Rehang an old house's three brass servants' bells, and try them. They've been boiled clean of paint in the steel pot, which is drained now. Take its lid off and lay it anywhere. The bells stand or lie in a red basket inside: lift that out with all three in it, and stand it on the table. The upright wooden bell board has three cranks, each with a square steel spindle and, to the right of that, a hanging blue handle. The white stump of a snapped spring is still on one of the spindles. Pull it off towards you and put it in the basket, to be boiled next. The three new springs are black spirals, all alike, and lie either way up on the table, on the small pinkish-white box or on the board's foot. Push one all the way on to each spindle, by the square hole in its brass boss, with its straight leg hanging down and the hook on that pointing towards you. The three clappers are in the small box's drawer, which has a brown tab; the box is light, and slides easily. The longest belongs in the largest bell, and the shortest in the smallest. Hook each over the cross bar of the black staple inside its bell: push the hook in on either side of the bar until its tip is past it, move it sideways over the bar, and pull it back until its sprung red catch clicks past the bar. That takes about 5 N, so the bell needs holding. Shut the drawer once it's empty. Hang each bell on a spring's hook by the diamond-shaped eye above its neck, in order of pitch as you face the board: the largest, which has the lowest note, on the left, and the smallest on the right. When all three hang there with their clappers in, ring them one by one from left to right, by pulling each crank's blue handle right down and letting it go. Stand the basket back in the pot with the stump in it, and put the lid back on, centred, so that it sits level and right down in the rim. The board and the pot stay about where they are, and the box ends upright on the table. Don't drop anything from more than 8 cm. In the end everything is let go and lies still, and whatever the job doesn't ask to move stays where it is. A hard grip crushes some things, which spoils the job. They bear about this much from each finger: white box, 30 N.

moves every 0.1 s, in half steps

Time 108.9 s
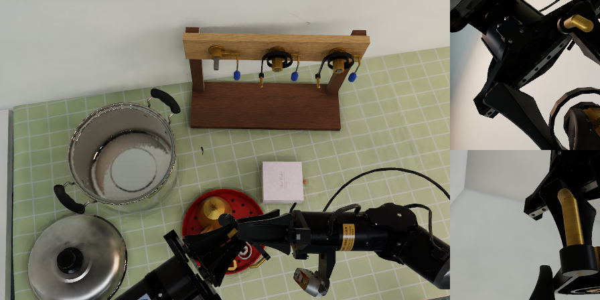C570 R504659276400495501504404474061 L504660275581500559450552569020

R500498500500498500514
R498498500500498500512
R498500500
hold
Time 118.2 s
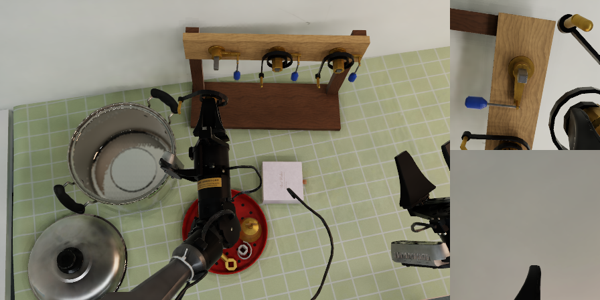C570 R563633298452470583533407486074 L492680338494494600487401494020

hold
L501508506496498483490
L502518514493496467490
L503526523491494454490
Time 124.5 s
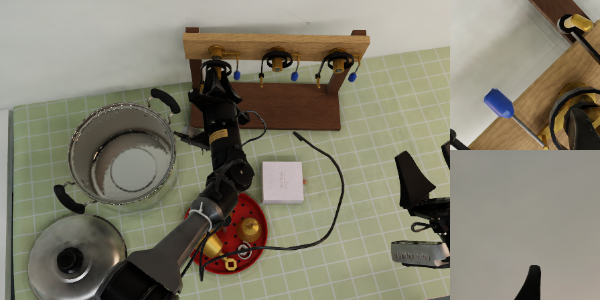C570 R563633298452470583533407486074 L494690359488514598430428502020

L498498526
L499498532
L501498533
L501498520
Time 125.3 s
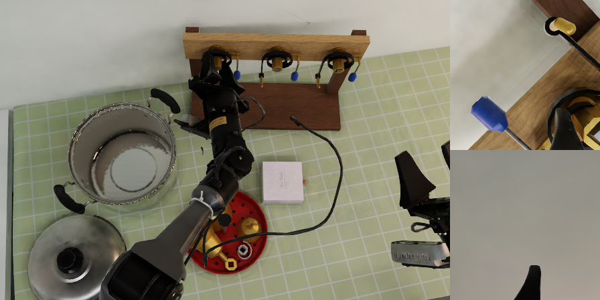C570 R563633298452470583533407486074 L494690364487514598431428501040

hold
L502504500
L502504500
L502504500
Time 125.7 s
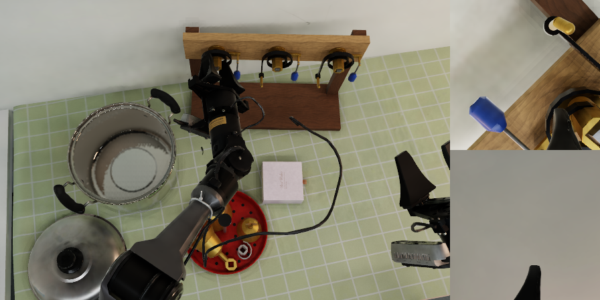C570 R563633298452470583533407486074 L494690364487514598431428501041

L506502487
L510502475
L510500463
L506492456
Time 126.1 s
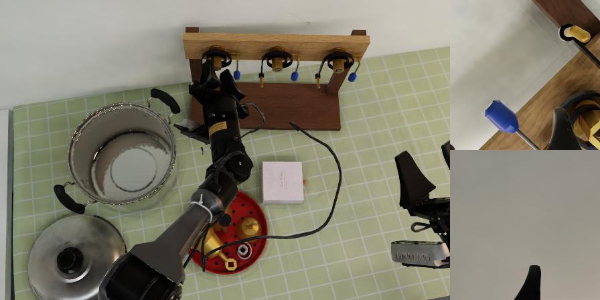C570 R563633298452470583533407486074 L494692362488515598431428503041

L504486458
L500484470
L500486474
L500488476
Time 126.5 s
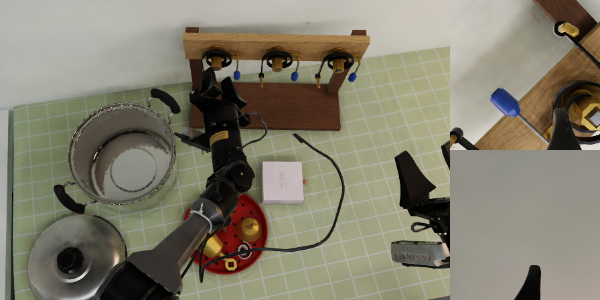C570 R563633298452470583533407486074 L495691357489515598431428503041

L500488474
L500488474
L500486474
L499488478
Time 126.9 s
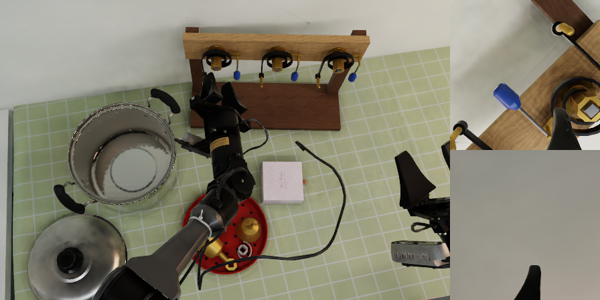C570 R563633298452470583533407486074 L495691354489515598431428503041

L500488484
L500488488
L499490490
L497490492
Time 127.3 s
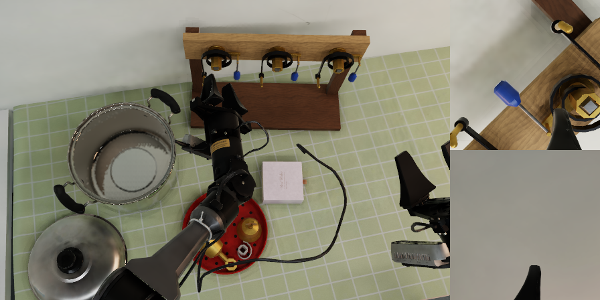C570 R563633298452470583533407486074 L495690354489515598431428503041

L497490492
L499490494
L499494496
hold
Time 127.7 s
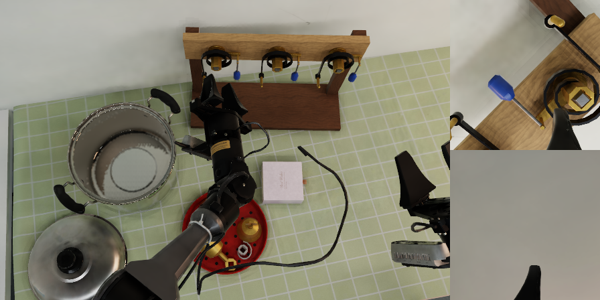C570 R563633298452470583533407486074 L495689353488513598431428501041

hold
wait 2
R495520507492500499500 L508504497495510507500
R490542513482500497500 L517506492490518515500
R487568520471500494500 L528510490487528522500
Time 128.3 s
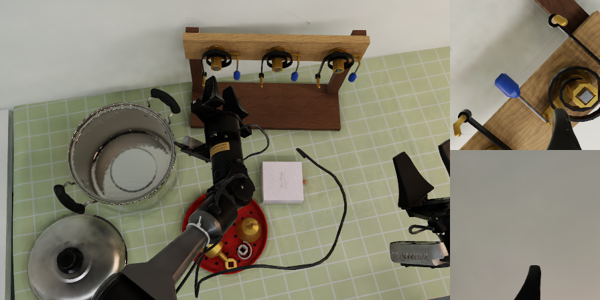C570 R563635299451474583532406489074 L497689351492516598434426507041

R484590528461502492500 L534512489484534526500
R486584526465502493500 L527512492489528523500
R484592528463502490460 L526512490489528523466
R482598526459500488460 L528514488488530525466
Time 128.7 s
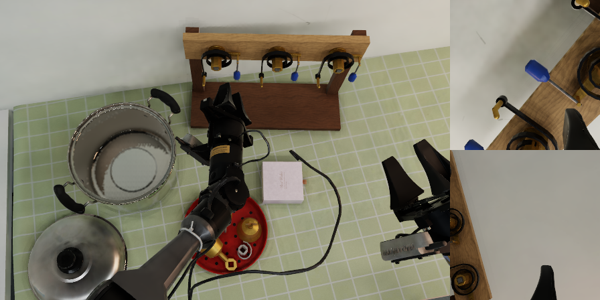C570 R561646302451490587529405505050 L502691349506523597445420522018

R483582522465500489465 L522512491489526521480
R483588522461500488484 L526514490489530523500
R483594522457500490494 L528516486488534525500
R485574516467500491500 L522512489491526521500
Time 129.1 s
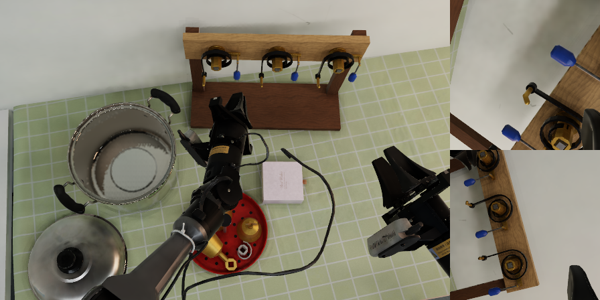C570 R559658305452510587525406524024 L506693347519530594458416535004

R485576516465500491500 L524514487491528521500
R482582515461498490500 L524516485491532523500
R481592517453498489500 L529522480488538525500
R481596517451498489500 L531526478488542527500
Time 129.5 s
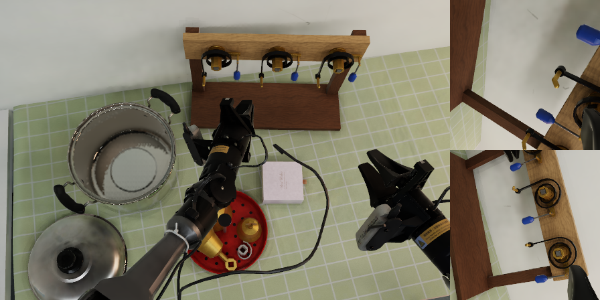C570 R557671308454531583520412544024 L511695344531538587477414545004

R480594515451496491500 L532530474488544527500
R482594515451498491500 L530530474490544525500
R484594516453496489500 L528528474493546523500
R484594514453496491500 L528528474495546521500
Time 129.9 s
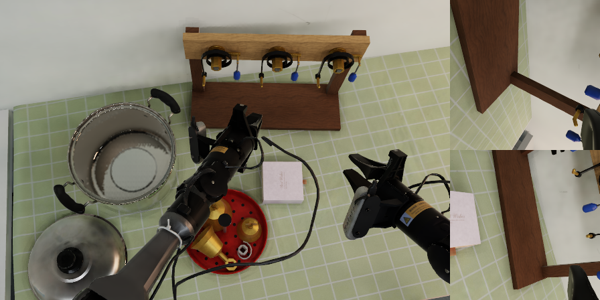C570 R554686310455554571516426566024 L515701339545548575500416554004

R486596514453494491500 L526530472497548520500
R486596512453494491500 L526534474499548518500
R489570506465494493500 L519526483498534512500
R491566507466494495500 L519532483499532510500
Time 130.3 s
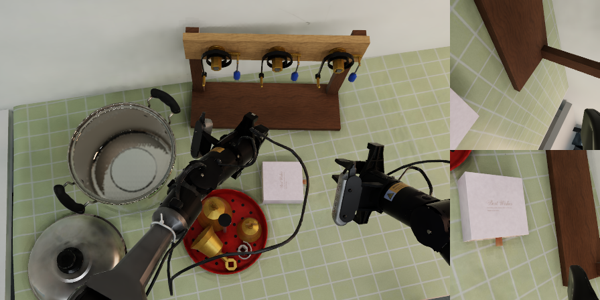C570 R553700313457571555511443582024 L519705334557553563521417551004

R493576509462494494500 L519538479500536512500
R493564507470494496500 L516532484501532510500
R493568505466494497500 L517536480501534508500
R493576509462492496500 L518540476501538508500
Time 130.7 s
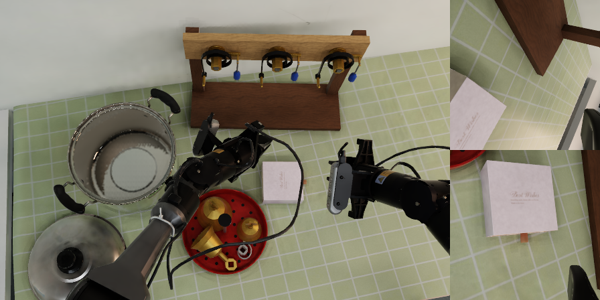C570 R552710315458581541508459591024 L521710330563556553535418546004

R495562505468494497500 L515532482501530506500
R495568503466492499500 L515536478501532506500
R495576505462492498500 L516540474501538508500
R495562503470492500500 L513534480501532506500
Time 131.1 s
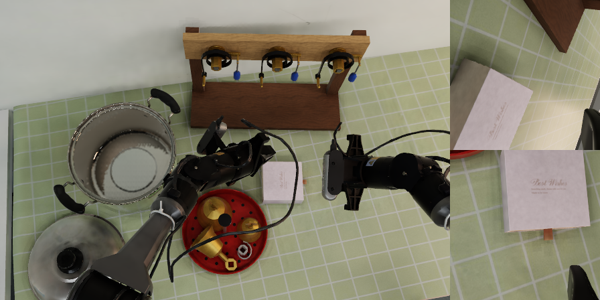C570 R552721317459588524506476597024 L523716326569559541546420538004

R496564501468492499500 L513536478501534506500
R496564501467492501500 L511536477503534508500
R496560499469492502500 L509534477503532507500
R497548495475494502500 L509536477503532507500
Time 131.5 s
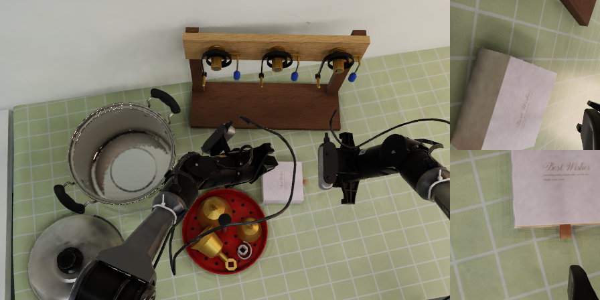C570 R552730319459591510503491600024 L525721322573562530555421528004

R497536493482494501500 L509534479503530507500
R497530493484496502500 L507530481503528505500
R497526493486496502500 L506526485501524504500
R497520492490496502500 L503518490500518502500
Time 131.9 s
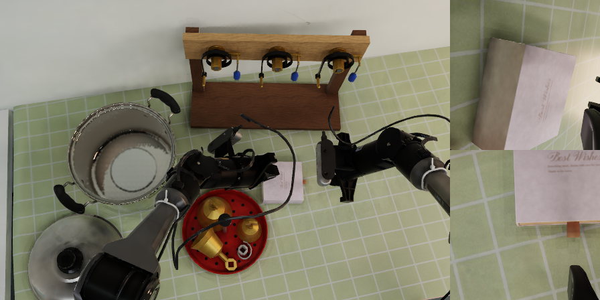C570 R552734319459591503502497600024 L526726319574564521561423519004

R495512491492496503500 L503516492500514502500
R495508491493496503500 L501516492500514500500
R495506491496498501500 L503518490500516500500
R496506489 L503518490500516502500
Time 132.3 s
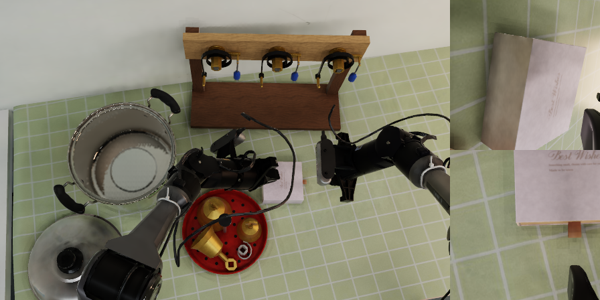C570 R552735319458591502502498600024 L527728317575564516563423514004

R496508489 L503516490500514502500
R495506491 L501510494500510500500
R497506492 L501508496500508498500
R497506492 L502506498
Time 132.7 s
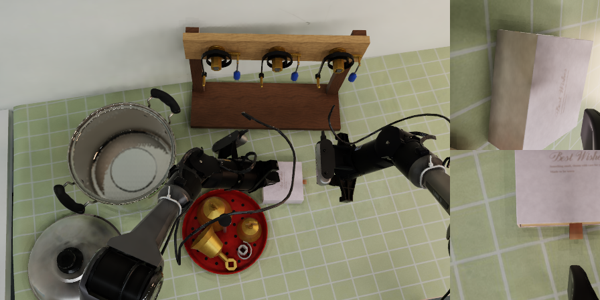C570 R552735319458591502502499600024 L527729316575565514564424511004

R499504494 L500504500
R499504494
R501502496
hold
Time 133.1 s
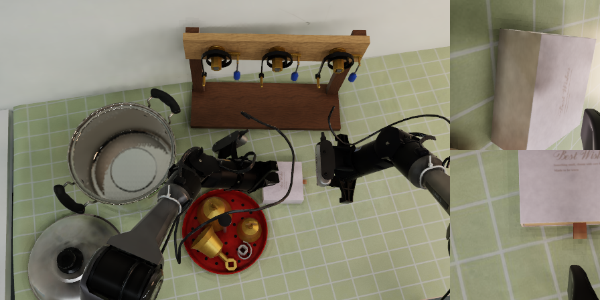C570 R552736318458591501502500600024 L527730316575565513564424510004

hold
hold
hold
hold
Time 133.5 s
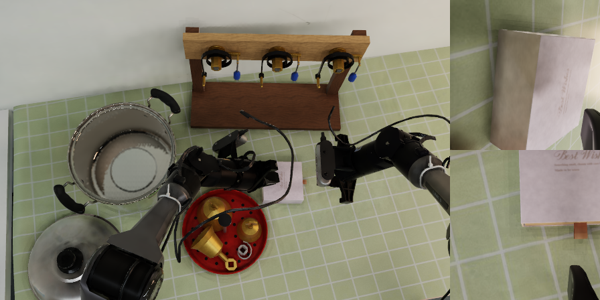C570 R552736318458591501502500600024 L527729316576564512563423510004

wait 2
L512512502
L524524504
L528532504
L530534504
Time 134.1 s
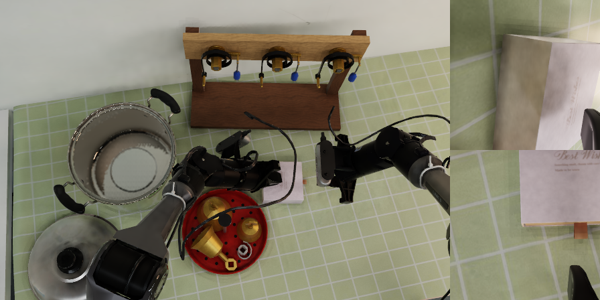C570 R552736318458591501502500600024 L529733317576564512563423511004

L520530503
L512526502
L506524503
L504524503
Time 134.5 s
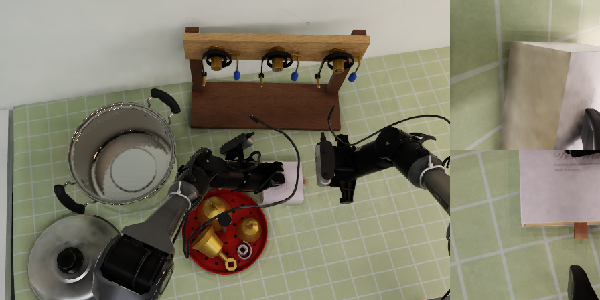C570 R552736318458591501502500600024 L531736317576563512562423511004

R486512496500496500500 L502520500
R471524492500494500500 L500520498
R467532493502494500500 L499520496
R470534500 L499520496
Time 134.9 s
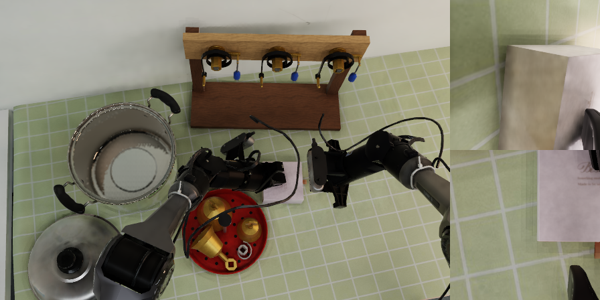C570 R548739316458591497498502600024 L531736318577562513562422510004

R477528507 L499520496497498506500
R480526509 L499520496497498506500
R489516508 L499518496
R495508507 L499518494
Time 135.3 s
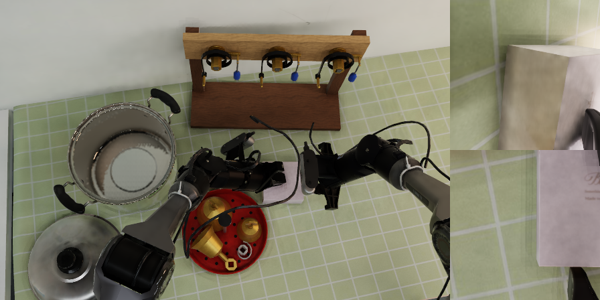C570 R545743316458591498498501600024 L532736318577563513562422511003

R499504508502502500495 L499516496
R499502508502502500495 L499516496
R499502508502500500490 L499514496
R499500504502500500490 L499514496
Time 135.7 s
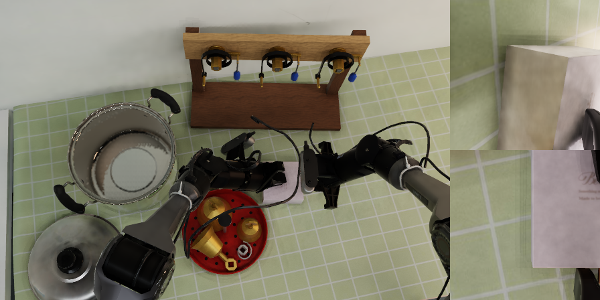C570 R545743317458591500499499600014 L532736318577563513562422511003

R500500502500500500492 L499514496
R500500498498500500494 L499514496
R499500496498500500495 L497514495
R499500496498500500495 L497514495
